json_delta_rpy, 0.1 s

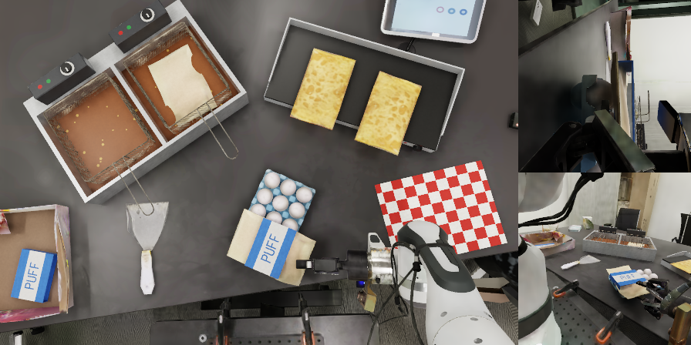R 350 -62 79, 0 99 -14, 7 14 99, 50. Camera 451 -1 1072, 13 5 -99, 1 -100 -5

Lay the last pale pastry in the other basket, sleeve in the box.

{"arm": {"grip": 0.12}}
